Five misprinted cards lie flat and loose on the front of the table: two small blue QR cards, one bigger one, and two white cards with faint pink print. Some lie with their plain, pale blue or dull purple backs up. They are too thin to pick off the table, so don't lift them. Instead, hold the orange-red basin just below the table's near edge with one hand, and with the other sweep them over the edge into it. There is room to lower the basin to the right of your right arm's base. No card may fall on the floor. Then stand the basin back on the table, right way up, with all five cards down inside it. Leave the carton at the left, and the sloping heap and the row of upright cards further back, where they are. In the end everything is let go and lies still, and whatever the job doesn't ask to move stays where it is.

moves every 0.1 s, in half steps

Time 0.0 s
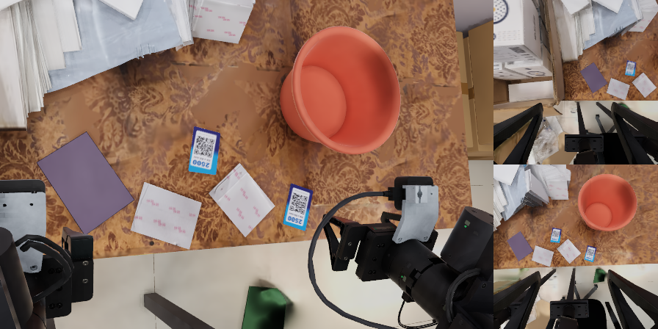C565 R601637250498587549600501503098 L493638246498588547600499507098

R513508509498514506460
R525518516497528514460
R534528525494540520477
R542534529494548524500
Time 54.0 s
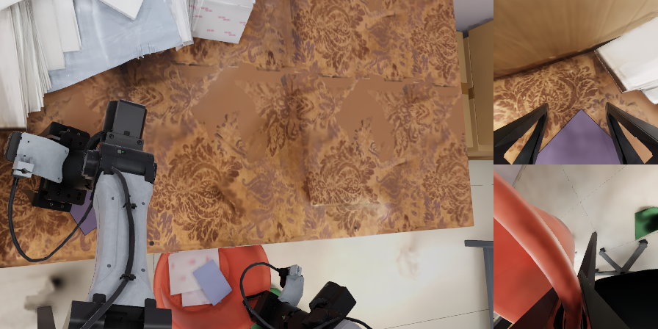C565 R605738206475596516584529454017 L496706272439578512517498598082

L498500494
L498500494
hold
hold
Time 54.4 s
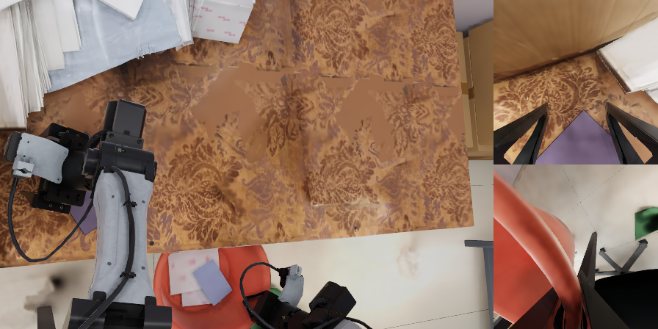C565 R605738206475596516584529454017 L495706271438578510517501599082

hold
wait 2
L502516500
L502532500
L502540500
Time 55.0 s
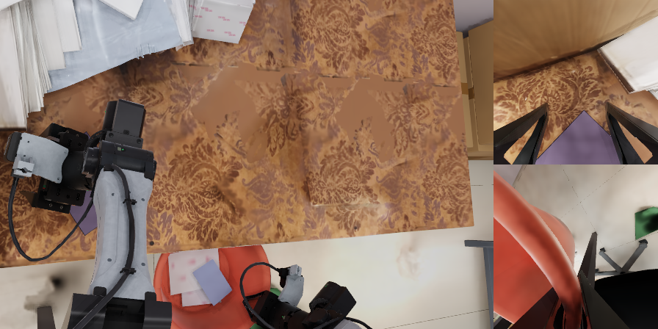C565 R605738206475596516584529454017 L495708271438578510517501599082

L502540500
L506534494
L513526493
L517522489
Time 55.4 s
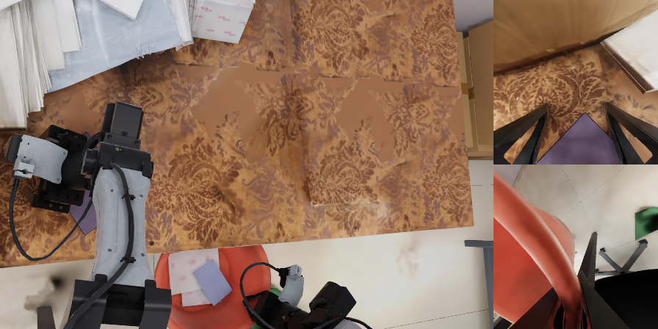C565 R605738206475596516584529454017 L495711271438578510516501599082

L521524488
L535522485
L547522484
L564522479498500494500
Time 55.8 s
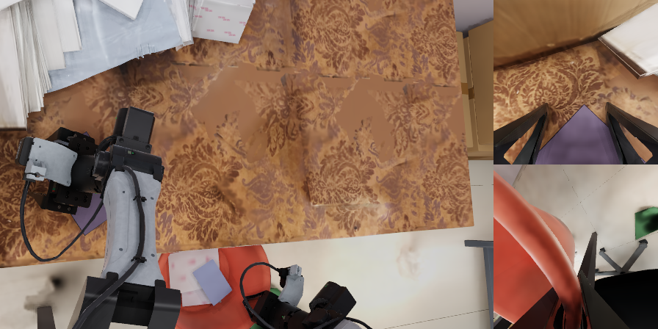C565 R605738206475596516584529454017 L499711271435575512518500598082

L576522476497500492500
L590522477497500490500
L598522476497502490500
L603522472497504490500
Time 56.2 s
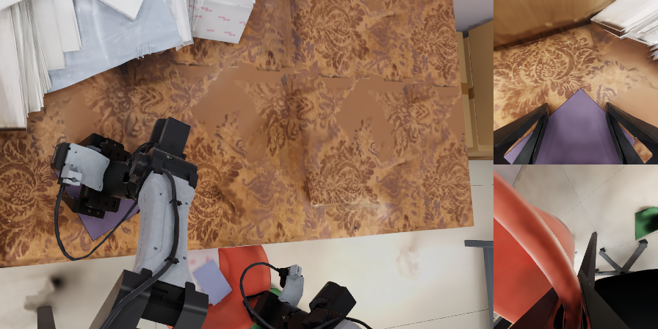C565 R605738206475596516584529454017 L511711270435575515522499598082

L601522468495504490500
L599522466495506490500
L599524466495506490500
L599524462493508489500
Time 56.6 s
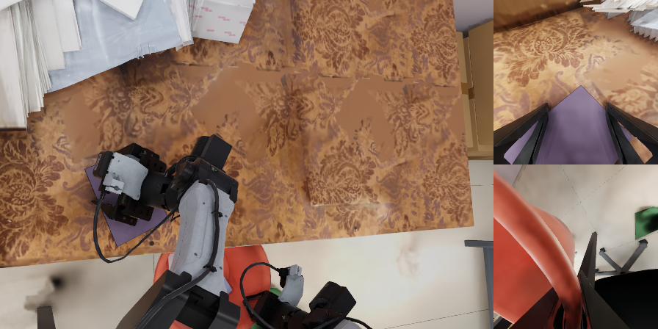C565 R605738206475596516584529454017 L526711267435574520528499596082

L599524462493510489500
L600524460493510487500
L600524458493510487500
L600526456493512487500
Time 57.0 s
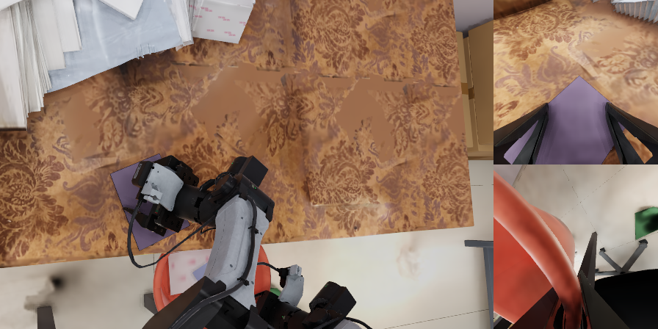C565 R605738206475596516584529454017 L540711264437573526538499593082

L598526456493514487500
L596526451491516487500
L596526451491518489500
L596526449491524489500
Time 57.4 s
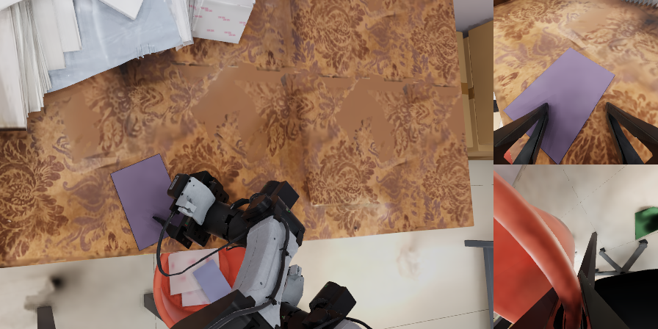C565 R605738206475596516584529454017 L554711259441573534549499587082

L596526447489528489500
L593526445489534489500
L592526447489540491500
L585526447491544491500
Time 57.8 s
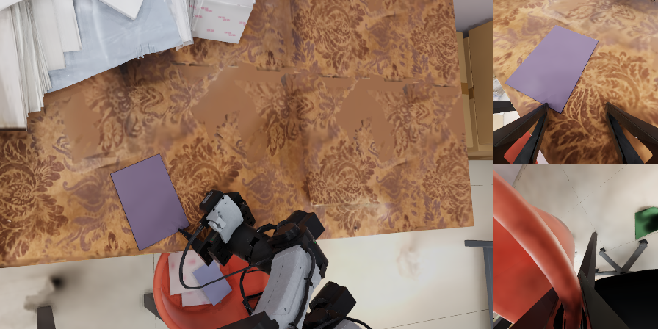C565 R605738206475596516584529454017 L567711252449574543565500576082

L577524446491546491500
L559522442491538491500
L555522436487532489500
L552522432487520489500
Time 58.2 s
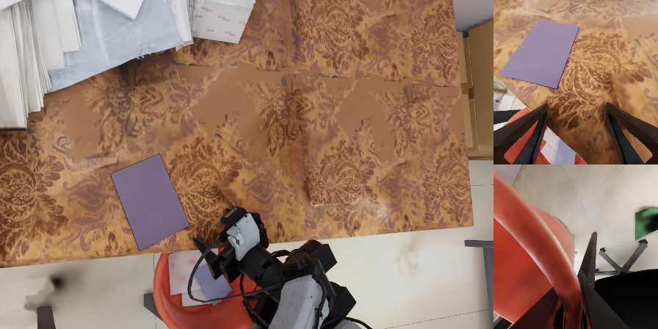C565 R605738206475596516584529454017 L575711246456572554578500563082

L538522445485512489500
L525522458485504489500
L512522471485500489500
L510522473485498489500
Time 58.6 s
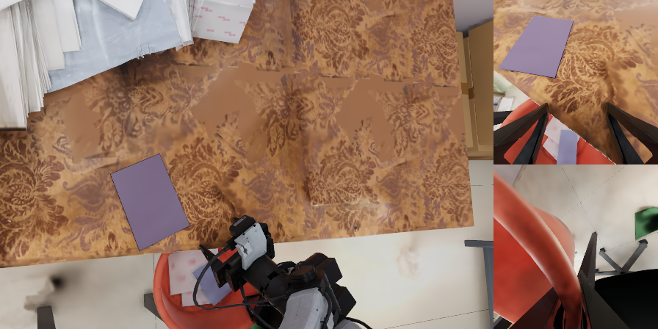C565 R605738206475596516584529454017 L578711243459572556580500559082

L510522473485498489500
L510522473485498489500
L510522475485498489500
L510522475485498489500
L508508473485498489500
L504494470485498489500
L502482470485498489500
L498470474487500491500
L494472479490500495500
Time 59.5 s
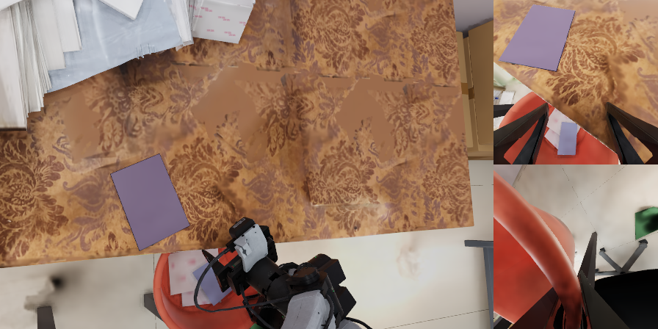C565 R605738206475596516584529454017 L579711241462577552580499560082

L491474485494500498500
L491482487
L491484489
L491484489
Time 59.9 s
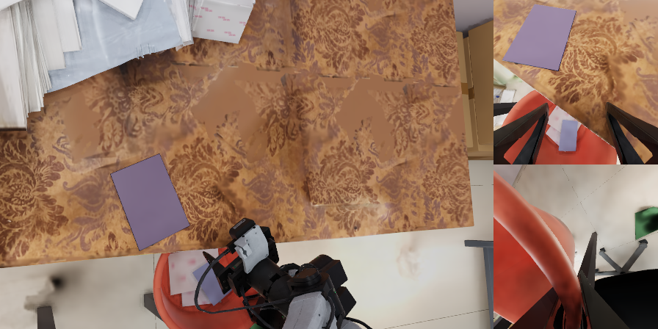C565 R605738206475596516584529454017 L579710240462577550580500561082

L491484489
L493486491
L496490496
L498496498
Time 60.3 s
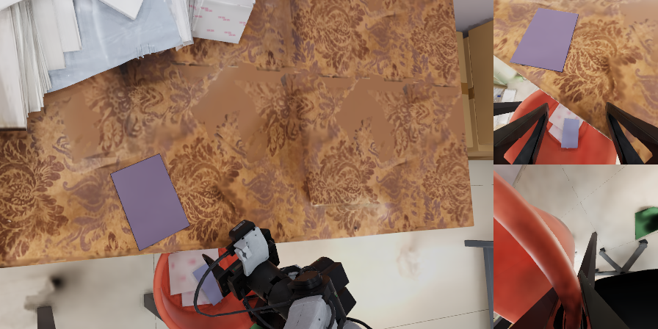C565 R605738206475596516584529454017 L578708239462578550580500561082

hold
hold
hold
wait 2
L487488509498504498516
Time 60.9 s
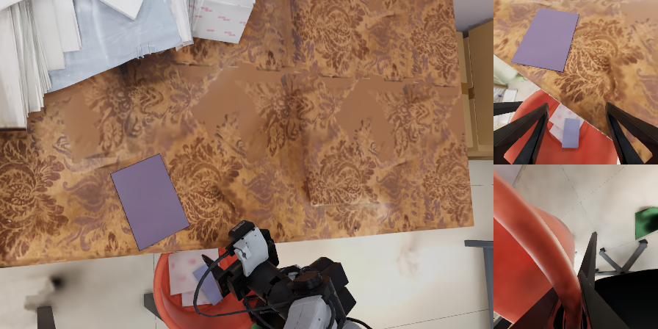C565 R605738206475596516584529454017 L577708239462578550580500560085

L474478518496506496516
L455474533495510490509
L446478552495512482500
L445488556493512481500
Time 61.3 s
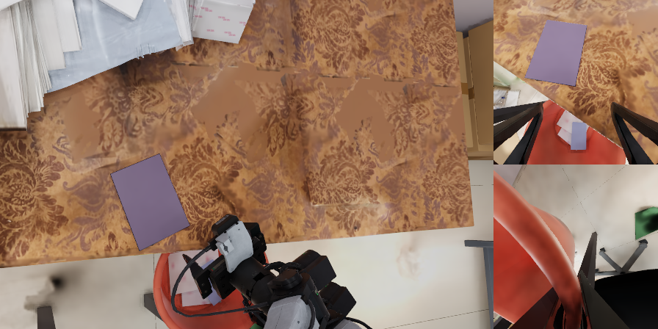C565 R605738206475596516584529454017 L567704242466581548581500558097

L453496558494516479500
L461498561494520477500
L463500557494522479500
L461498563494522477500
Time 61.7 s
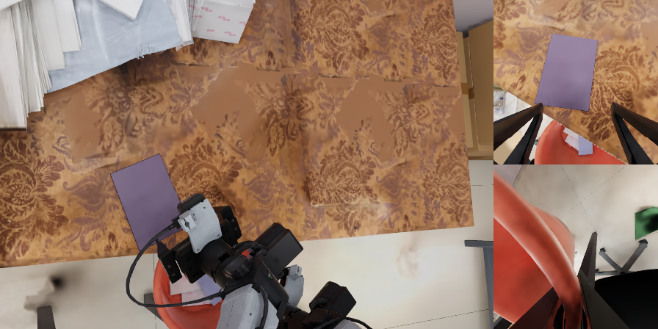C565 R605738206475596516584529454017 L556703248474586544584497555097

L461498565494524477500
L461500561496524480500
L461500563496526480500
L461502563496528478500
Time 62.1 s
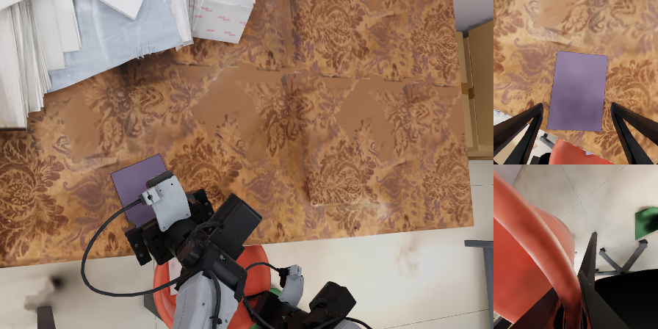C565 R605738206475596516584529454017 L545704255484591539587494549097

L465502561496526478500
L469504558498524480500
L476506552499524482500
L491516541503520486500
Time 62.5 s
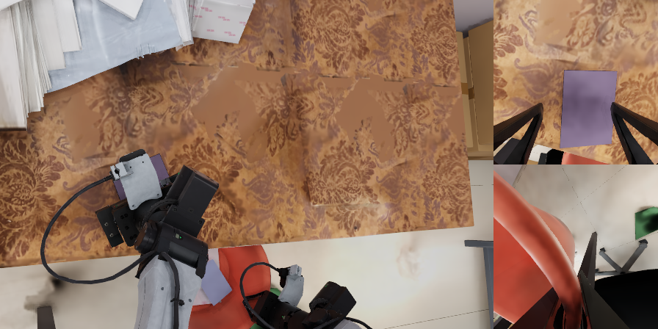C565 R605738206475596516584529454017 L537705261494594535589490544097

L503524532505514490500
L514532525507510493500
L512536525506506494500
L511534519506504496500
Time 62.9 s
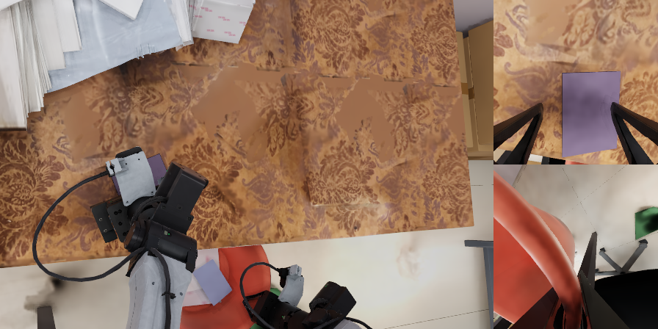C565 R605738206475596516584529454017 L537709261497594534591488540097

L509528517506502496500
L511522513508502497500
L511520511508502497500
L524516520506500496500
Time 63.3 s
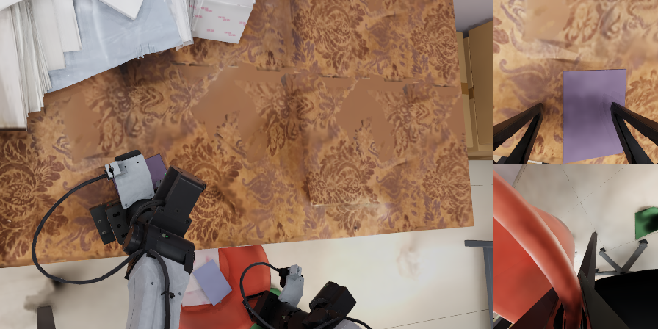C565 R605738206475596516584529454017 L536710260496593535591489539097

L538516527506500494500
L553516538504508494500
L566514547505516492500
L575514546503530490500
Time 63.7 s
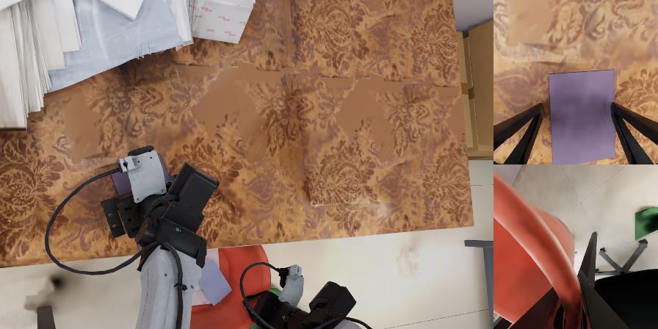C565 R605738206475596516584529454017 L541710263496593537593490535098

L575516538501542490500
L578516530501552492500
L580516524501558492500
L583516517501560492500
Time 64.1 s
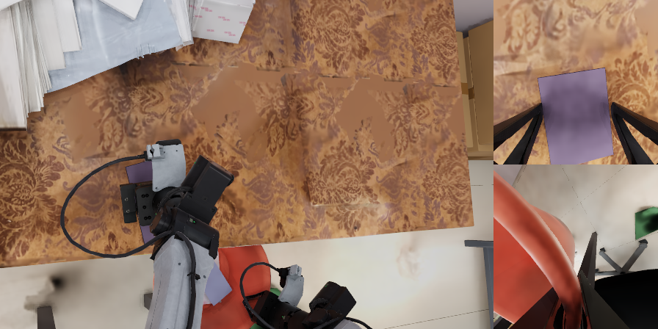C565 R605738206475596516584529454017 L548710265503593536598490517098

L585516513501562490500
L586516509501562490500
L586518505501564490500
L584518499499564490500
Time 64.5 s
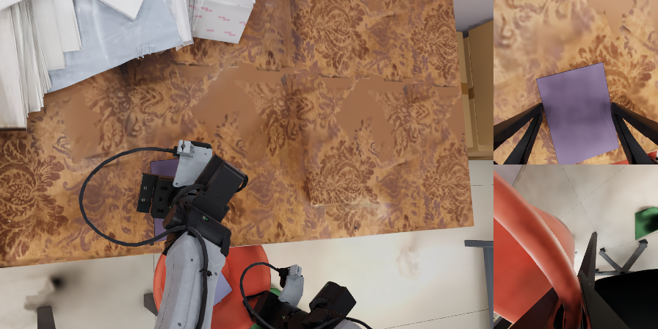C565 R605738206475596516584529454017 L558710265514594532599490486098

L583518493499564490500
L579518486499564490500
L578520480497564492500
L574520474497564492500
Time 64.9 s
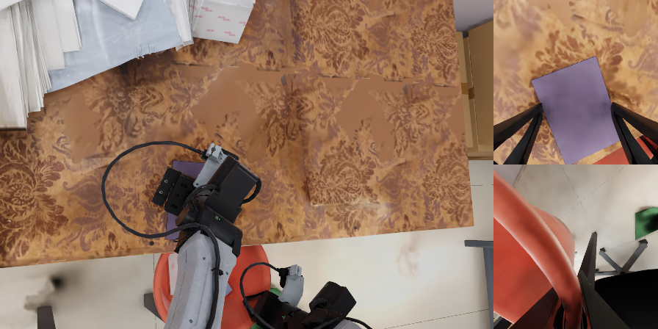C565 R605738206475596516584529454017 L566710263522593528592489462098

L573520470495564492500
L567520465495562492500
L565520461495562492500
L562522455495564492500
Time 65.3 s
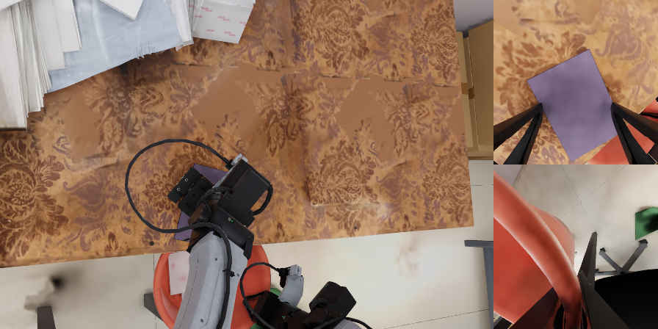C565 R605738206475596516584529454017 L574710258530594519576489435098

L560522449493566493500
L554522446493564493500
L550522446491562493500
L538512471491546493500
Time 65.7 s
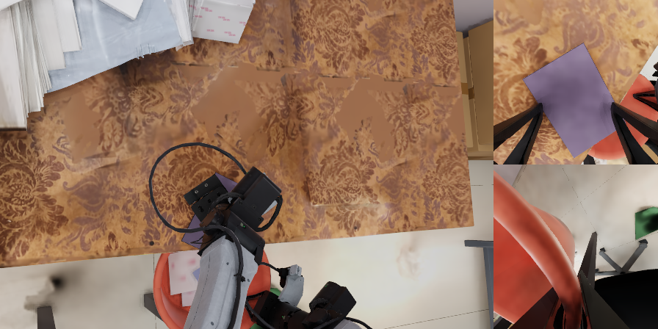C565 R605738206475596516584529454017 L579710251534594510555489417098

L528500496491530493500
L503476514493518493500
L480454524494512494500
L482460529499506492500
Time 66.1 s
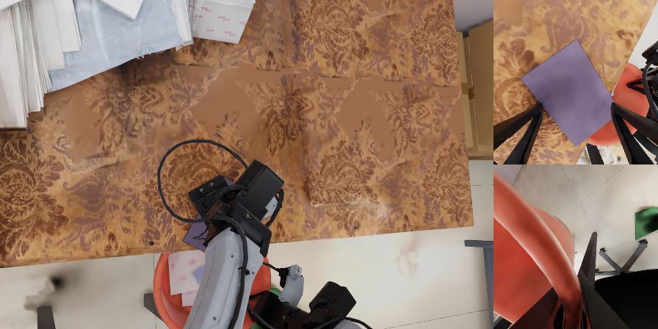C565 R605738206475596516584529454017 L578708250533595502547485413098

L492468525501504490500
L511476517505504490500
L519478518505504488500
L520478522507504489500
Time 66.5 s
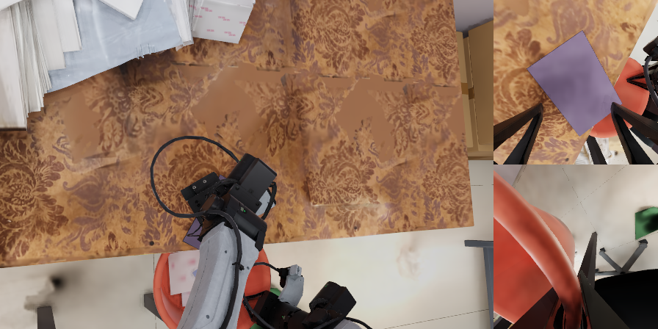C565 R605738206475596516584529454017 L575707250532595499547484413098

L522478524507504487500
L520480522507502489500
L513488517507500493500
L507494513504500494500
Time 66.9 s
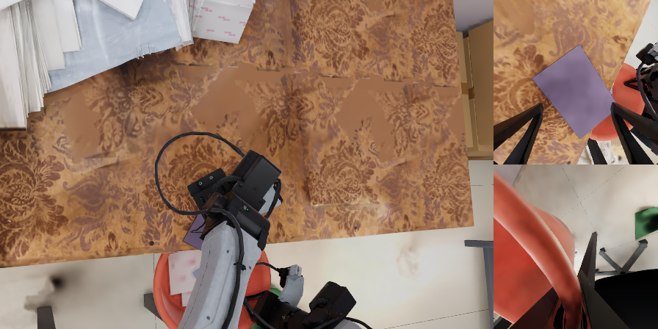C565 R605738206475596516584529454017 L578705252536593501545484412098

L503496510
L502498506
hold
hold
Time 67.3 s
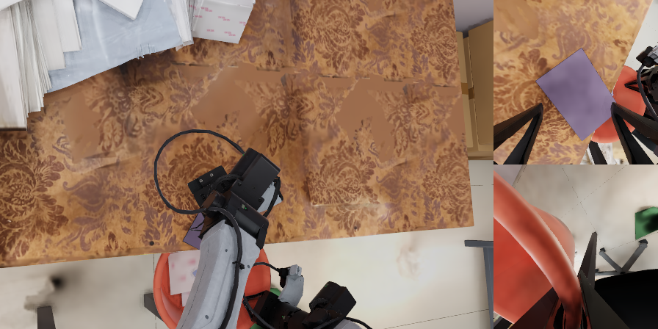C565 R605738206475596516584529454017 L578704253537593502545484412098

hold
hold
R484500499 L502500502500514502500
R466500497 L506498506500528502500
R454500496 L507500509498542502500
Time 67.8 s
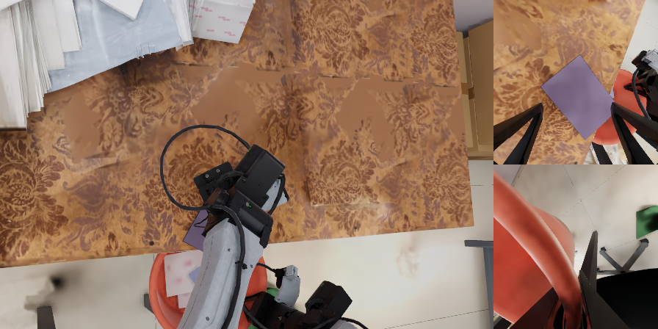C565 R603738205475596515584529455017 L579701255539592503540486410098

R456498499 L504516504494550506500
R479498506502506498490 L497536492487554509500
R497498514504508498490 L495540484487558511500
R507500517506508498490 L495536482487558509500
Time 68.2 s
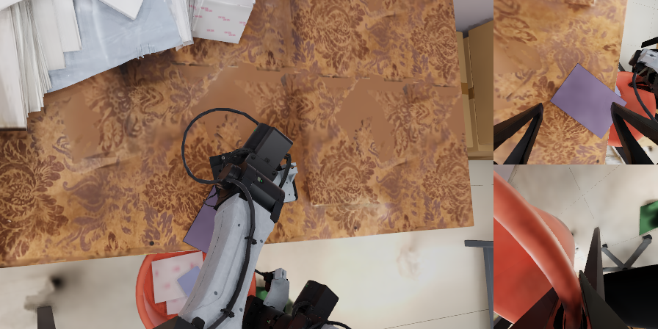C565 R597738203474596513584529454017 L583700260539592495514489402098

R507500515506504496490 L495530484487558509500
R507500515506502496490 L495530484485558509500
R505498512506500498490 L493534481485558509500
R503498510 L492538479483560511500
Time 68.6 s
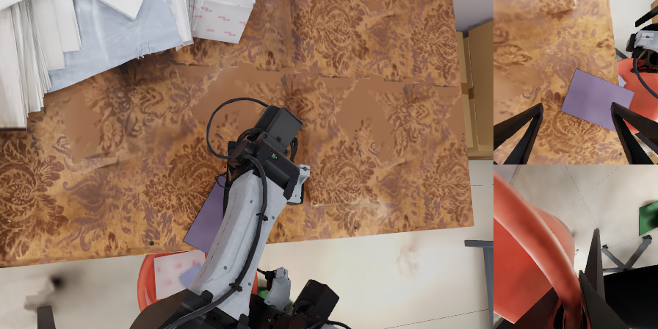C565 R598738204475596514583529453017 L586699263536593487486492401098

R501498508 L488538475483560511500
R502500506 L490542475483556511500
R502500504 L486546471481554513500
L485554467481538513500
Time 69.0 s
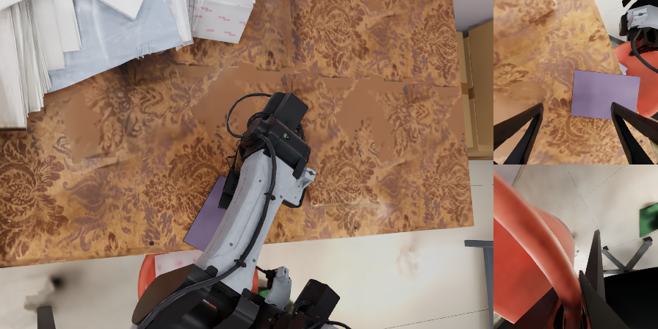C565 R598738205475596516583530454017 L587701265531593480461493408098

L481562462481524513500
L479566458481514513500
L481568464483508513500
L480568468483504513500
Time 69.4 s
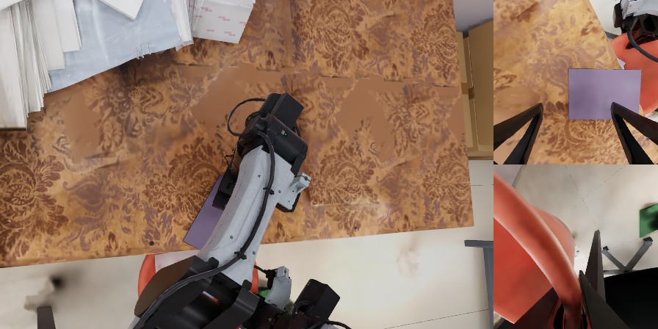C565 R598738205475595516583530454017 L586704264528593476455491411098

L478568474485502511500
L472566476485502511500
L470564476487502511500
L466552469487502509500
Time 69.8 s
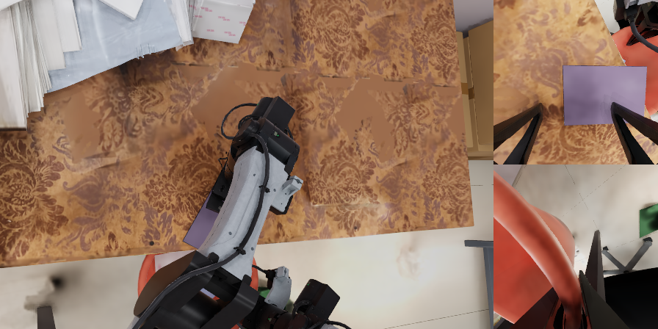C565 R598738205475595516584530454017 L584709262527593474454489412098

L465542459489500509500
L464526451491498507500
L459524441489496511500
L455524434489488511500
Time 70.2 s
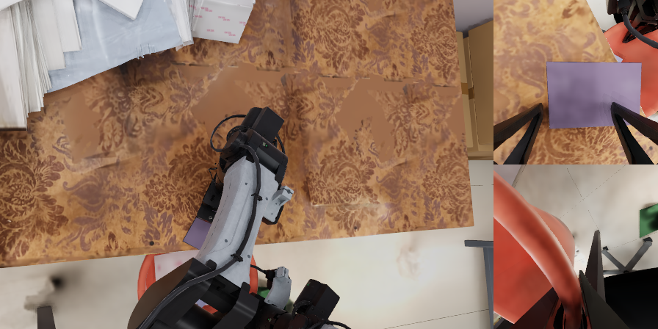C565 R598738205475595516584530454017 L581710258528593474454490412098

L453524430489480511500
L454522426489474511500
L460522427489470511500
L465522431489470509500
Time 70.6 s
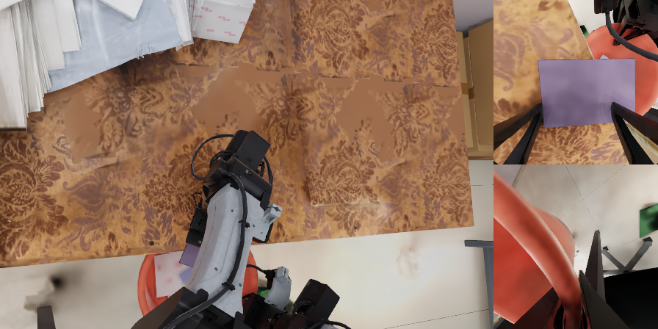C565 R598738205475595516584530454017 L575710248530592477463489408098

L471522434489470509500
L475520434489472509500
L477520432489472509500
L480520428489474509500
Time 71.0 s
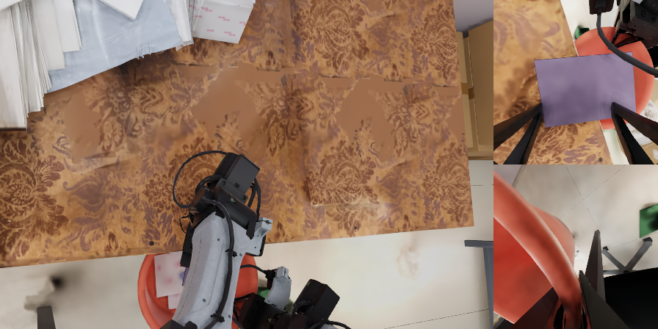C565 R598738205475595516584530454017 L572710241533592481475489404098

L480520426489474509500
L488500443489480509500
L497482460489486509500
L502466476491490507500
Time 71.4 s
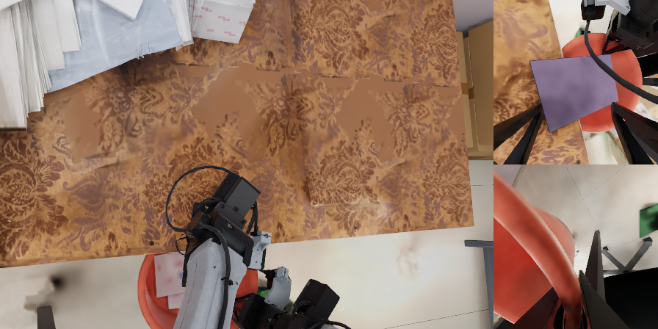C565 R598738205475595516584530454017 L572708235535592483483488402098

L498460480491494509500
L495460482491496507500
L494468479491496509500
L490478475489498509500
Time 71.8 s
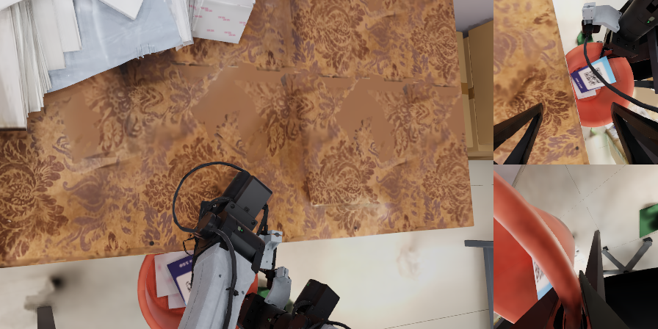C565 R598738205475595516584530454017 L573701236536592484484489402098

L490484475489498509500
L490486477489498509500
L490486479491498509500
L492486479491498507500
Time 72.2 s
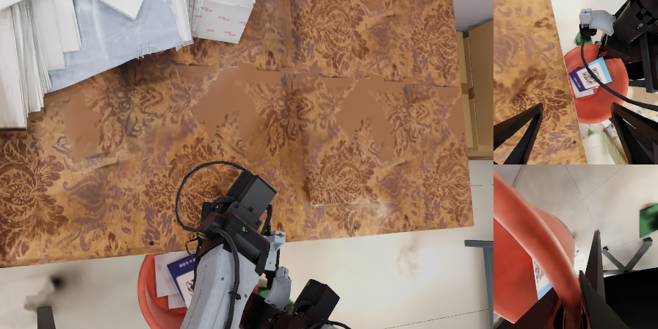C565 R598738205475595516584530454017 L573698235535592483485488402098

L492486479491498507500
L491488481491500507500
L493494481493500507500
L493500481493500507500
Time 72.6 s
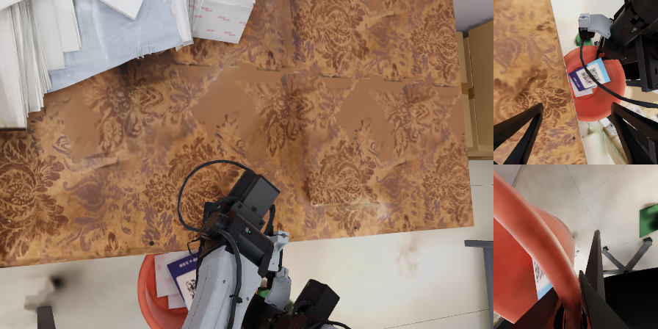C565 R598738205475595516584530454017 L573696235535592483485487402098

L491504481493500507500
L491504481493500507500
L493504481493498507500
L493504485494498506500
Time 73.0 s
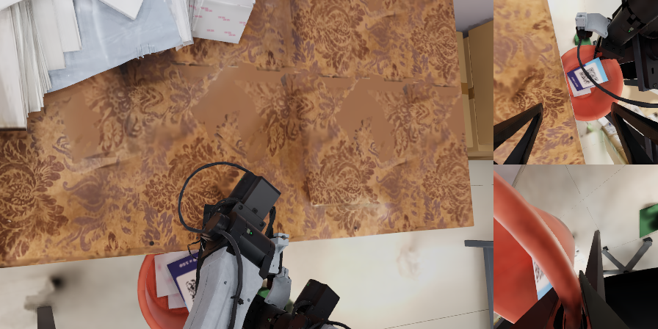C565 R598738205475595516584530454017 L573696234533592481485485402098

L495504490496498506500
L494504496
L496502498
hold
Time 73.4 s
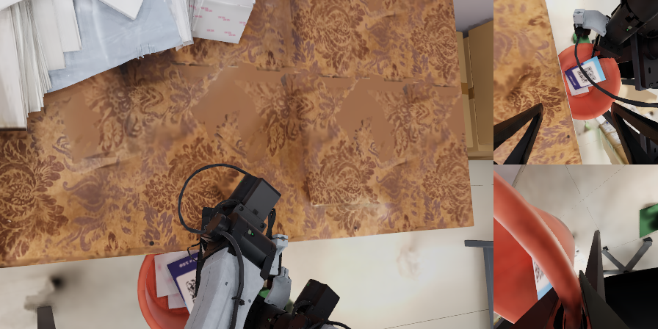C565 R598738205475595516584530454017 L572696233532593480486484402098

hold
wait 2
R530500500 L489488513504492500500
R560500499 L478474524508482499500
R556500498 L480474522508482499500
